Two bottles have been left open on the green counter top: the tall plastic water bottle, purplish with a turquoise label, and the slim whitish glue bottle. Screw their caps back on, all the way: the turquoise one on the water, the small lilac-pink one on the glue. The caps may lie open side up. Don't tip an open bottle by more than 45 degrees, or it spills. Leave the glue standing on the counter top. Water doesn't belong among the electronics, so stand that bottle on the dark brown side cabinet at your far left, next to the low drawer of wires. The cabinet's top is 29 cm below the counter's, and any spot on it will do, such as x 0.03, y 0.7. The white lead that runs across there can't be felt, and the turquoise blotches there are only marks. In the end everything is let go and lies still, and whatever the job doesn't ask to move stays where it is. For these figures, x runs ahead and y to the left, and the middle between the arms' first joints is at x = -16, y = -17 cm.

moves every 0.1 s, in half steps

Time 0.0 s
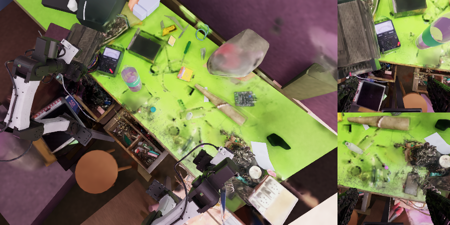C580 R547730245524589538581503442094 L402729345528589535581498441094

R501518504497500503500 L519512484506506500500
R501534511495500505500 L540522469515514500500
R503552513490500507491 L553530452522518496500
R505558518490502507491 L553518450532518488500
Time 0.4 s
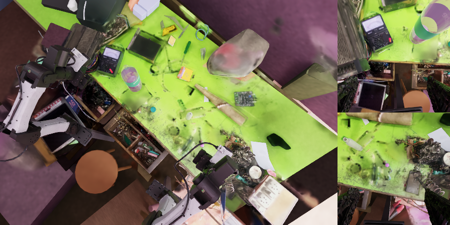C580 R546735245520592535582504442088 L408737338530590532574500433094

R507558521490504506495 L549510458538514484500
R508542515493504502500 L536496481531506484500
R508540515493506502494 L538500484528506481500
R510542515493506502494 L540510482529506479500
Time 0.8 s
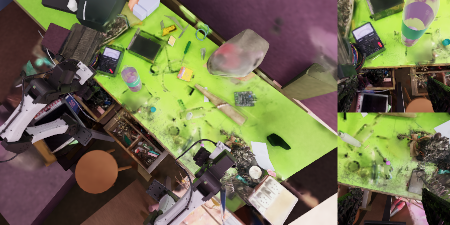C580 R546743247517594531582504442082 L414742330537584539567504426094

R509556519490504506500 L546524463529512477500
R508544515491504504500 L536504477525508478500
R508546515491504504494 L545494488525506472500
R506548514491506504494 L558498491524506467500
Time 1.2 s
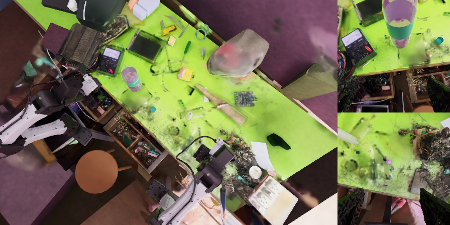C580 R546750250514595527581504442076 L420749324546579541560507420094

R506558514488506505500 L571512476524512467500
R506564514486506506493 L581502477521512462500
R508562517488504505493 L591486488520510458500
R506562516488504505500 L598476492519508455500
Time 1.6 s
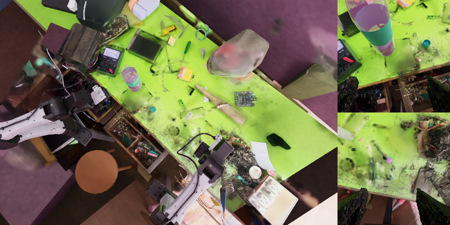C580 R546759252510597521581504441068 L430756317558571540551506414094

R505544512491504502500 L575470498515504463500
R505544512491504504494 L580468497512504464493
R506548510489506503494 L586468497510504465493
R503560511486506506500 L598476490508508465500
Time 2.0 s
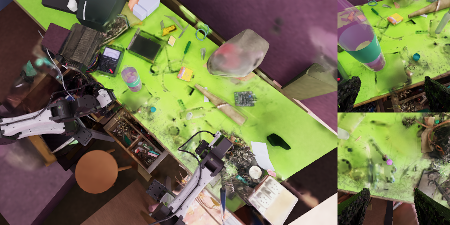C580 R547764254508598518581504441063 L440756315568562539548504412088

R502550507488504505500 L579476493506506471500
R502550507488504505482 L578470495507506469500
R502550507488504505482 L585462494508506465500
R499560510486504506491 L601466487506510464500
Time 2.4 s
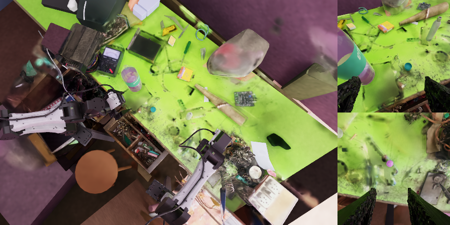C580 R547773256504599513580504440045 L454759313575557535541502409088

R498552506486504504500 L577474490504506472500
R499552504486504504500 L579472493504506470493
R501550504486504504500 L584468490505508468493
R500560508485504508500 L599476486505510468500
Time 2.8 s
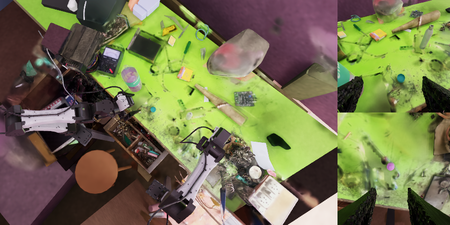C580 R547780258501600508580504440045 L465761311579551532538500407081

R497552503486504506500 L578474488504510472500
R497552503486504506500 L582466490504510470500
R495552503486504506500 L590458492503510466500
R495562503483504508500 L606468486505514466500
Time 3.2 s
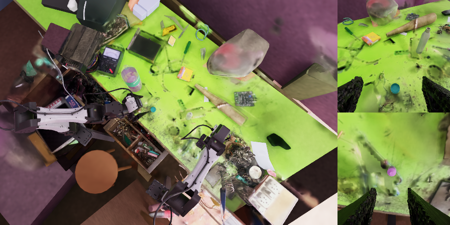C580 R547787260497600503579504439045 L475767310582548530535498406081

R496550501486502506500 L589460487505514468500
R497528497489502503500 L589454485506514464480
R497510495494502500500 L594454484506514462480
R496506493494502500500 L606468484506516462490
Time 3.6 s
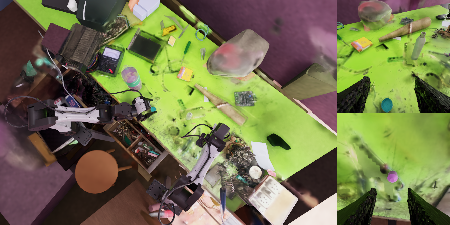C580 R547792261496600501579504439045 L486771309586543526531496405062

R496506493494502500500 L585468484507514469500
R494506490494502500500 L579470485507514467500
R494506490494502500500 L582470481508516463500
R494504490494502500500 L593486478509518461500
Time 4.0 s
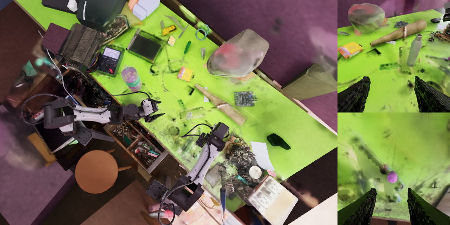C580 R547792261497600501579503438045 L496777308590537522526495403062

R496504491493502502500 L574484479507516467500
R494504492 L567486477507516467500
R494504492 L565484475508516463500
R495500495 L572496472509516461500
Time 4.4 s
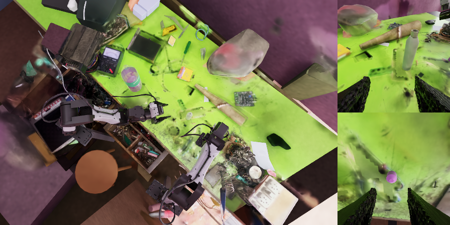C580 R547793260496600499578502438045 L504785305593531518520495402062

R495498495 L557498474509514469500
R497498497 L544492477509514469500
L537476479509512467500
L536476481507512467500
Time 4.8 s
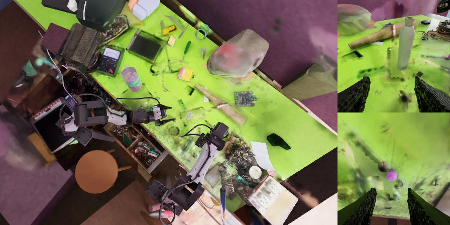C580 R547793259496600498578502438045 L508792303596525514516495401062

L531486479507512473500
R501498502 L526482480507510475500
R503498503 L524476482506510477500
R503498503 L523476484506510479500
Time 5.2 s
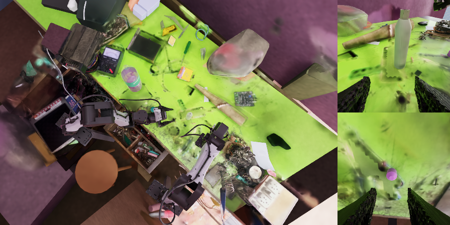C580 R547793259495600497578502438045 L510795302597521512513496401062

R501498502 L523478486506508479500
R503498503 L521484485505508481500
R503498503 L519488484505508483500
R501498502 L516484486504508485500
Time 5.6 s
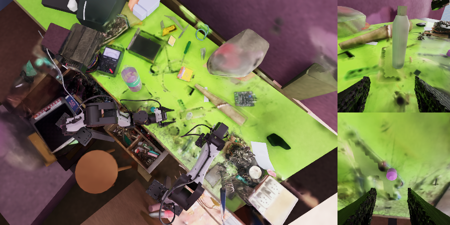C580 R547793259495600497578502438045 L511797301598518511511496401062

R501498502 L518476488504506485500
R501498502 L515472490504506485500
R501498502 L515472490504506485500
L513476489504506487500
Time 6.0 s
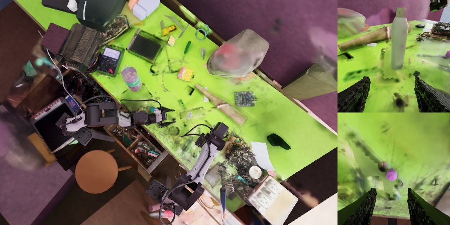C580 R547793259496600498578502438045 L512797301598517510511496401062

L513478489503506488500
L510482493505504491500
L506486493504502493500
L503494497
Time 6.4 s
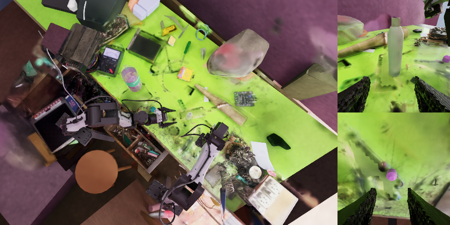C580 R547792259496600498578502438045 L513794300599512508509497400062

hold
hold
hold
hold
R500508500 L518504503
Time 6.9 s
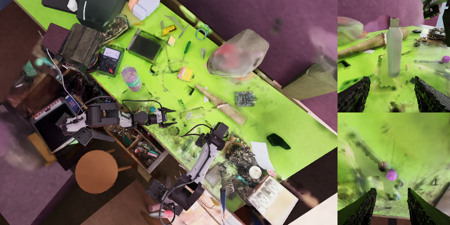C580 R547792259496600498578502438045 L514794299599511508508498400062

R500514500 L537506502
R500526500 L562512503498500501484
R499536502502498499500 L566524502498500508484
R498538499 L552536500496500513491
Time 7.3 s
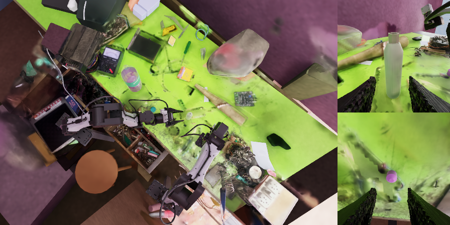C580 R547794260496600498578502438045 L524790300600504508508498400047

R496540499 L541544501498500516500
R499536502 L534544503497498518500
R499536502 L534542503496498515500
R498534501 L528538504496498515500
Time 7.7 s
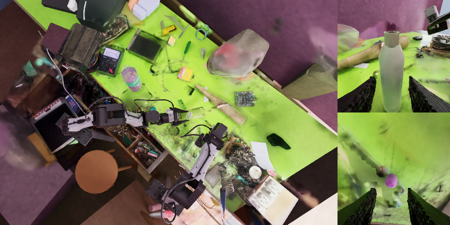C580 R547797260496600498578502438045 L530792300600505507508498400047

R496530499 L522536504496498513500
R498530499 L512536503496498515500
R498532499 L506536502496498513500
R496534499 L499534502496498513500
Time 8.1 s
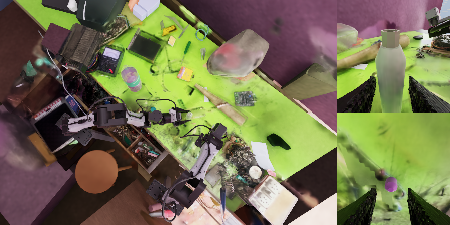C580 R547800260496600498578502438045 L533793300600506507508498400047

R496536499 L499530502497498512500
R496532499 L499528502497498512500
R496526499 L499528502497498512500
R496520499 L499524502497498510500
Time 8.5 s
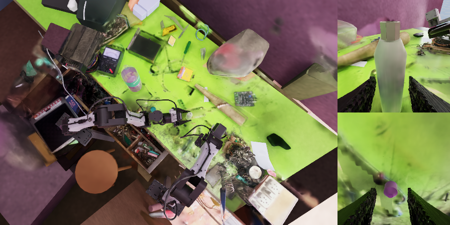C580 R547802260496600498578502438045 L533795300599509507508498400047

R495518496 L499518502498498508500
R495516496 L499510502
R495516496
R495512496 L499496502
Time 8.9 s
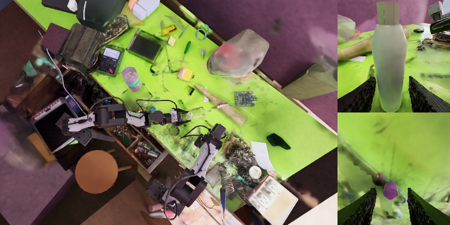C580 R547803259496600498578502438045 L532797300599513507507498400047

R498508501 L499494502
R499504502 L499494502
L499494502
L499494502
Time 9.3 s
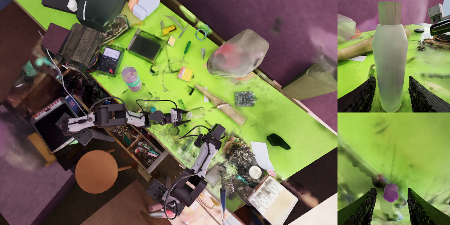C580 R547804260497600499579502438045 L532797300599513508508497400047

L499496502
L500496500
L500496500
L500496500
L500496500
L500496500
L500496500
L500496500
L500496500
L500496500
L500496500
L500496500
L500496500
L500496500
L500496500
R501500498500500500460 L500496500501500498460
R499500498500500500460 L500496500501500498460
R501500498500500500477 L500496500501500498472
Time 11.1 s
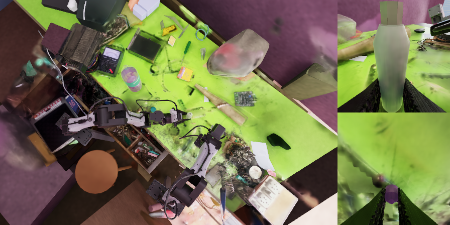C580 R547804260496600499579502438019 L532797300599513508508497400029

R499500498500502500483 L500496500501500498472
R500500500500502500483 L500496500501500498472
R500500500500502500483
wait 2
R501472498 L500490500
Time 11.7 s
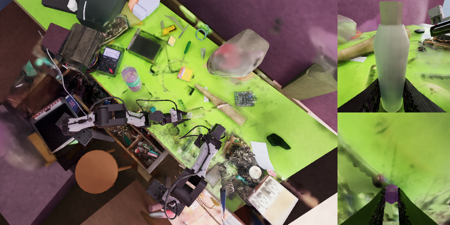C580 R547804260496600499579502438019 L532797300599512508508497400029

R500446500 L500484500
R495422509500486500490 L501472498
R496402524502470499490 L501460498
R491404531503458497490 L501454482499496502490
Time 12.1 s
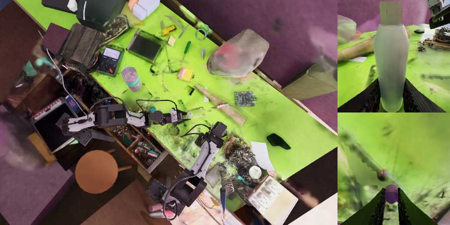C580 R547799260495600497581502441019 L532797300599512508508497400029

R483412531503448497490 L501450467499490502490
R477424525501444498490 L501460461499488502490
R479430523501444498490 L498476462499488502490
R479434523501444496490 L496496484499490502490
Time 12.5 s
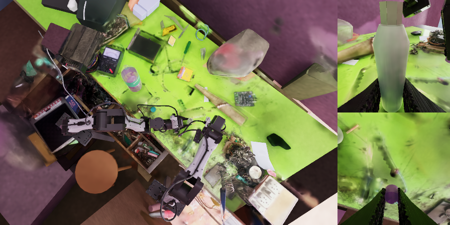C580 R544790266496600497594503466019 L533794292599511510510498401029

R481440524501442496490 L495506505498490501490
R480444521499442496490 L495514517498492501490
R480448521499442498490 L495524517498494501490
R480452519499442498490 L496524513
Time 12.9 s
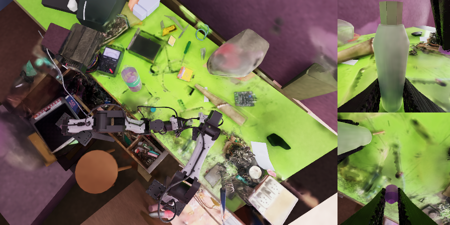C580 R541783270498600498600502492019 L533794291599511512512498401029

R480456519497442497490 L496526513
R479462517495442496490 L496522513499496504490
R478466519495442496490 L496516513
R478470519494442498490 L499516512
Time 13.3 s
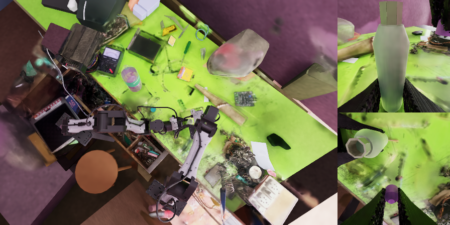C580 R538778274499600498598501520019 L533795291599511513513498401029

R480470519494442498490 L499514512
R482468520495442496490 L499514510
R482468520495442496490 L499506510
R482466520495442496490 L500500506
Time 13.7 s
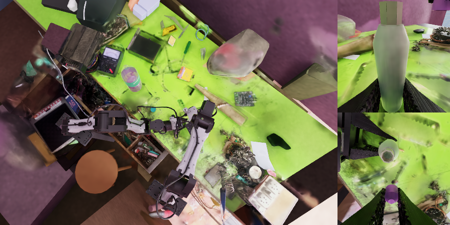C580 R536775279501600498589500545019 L532797293598512514514498401029

R484468520495442496490
R482468520494440498490
R482468520492440498490
R482468520492440498490
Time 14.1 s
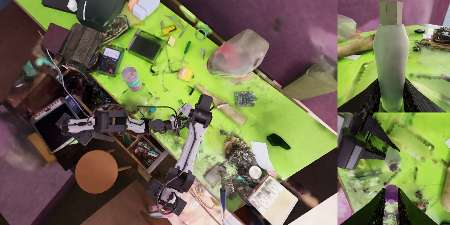C580 R535770284502600499573499568019 L532797293598512514514498401029

R481472516492444498490
R484480504492458498490
R485482500492462498490
R487484501492466498490
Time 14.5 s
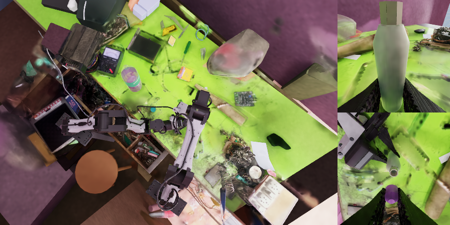C580 R533768287503600499558499582019 L532797293598512514514498401029

R488482505494466498490
R489486503494470498490
R490494499494474498490
R490502499494476498490
